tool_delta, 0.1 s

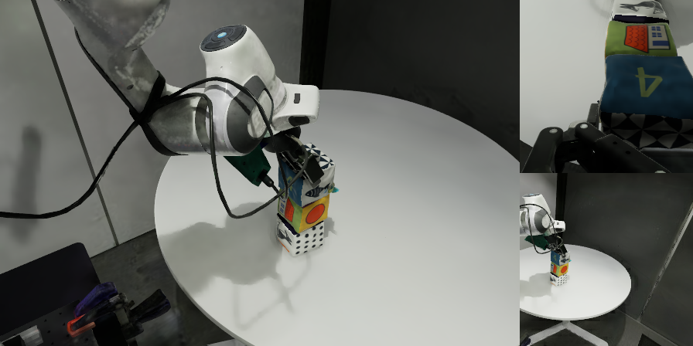R 82 541 632, 38 90 22, -55 3 84, 88. Camera 747, 0 65 76, 100 0 0

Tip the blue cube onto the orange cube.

R492498461500503500499
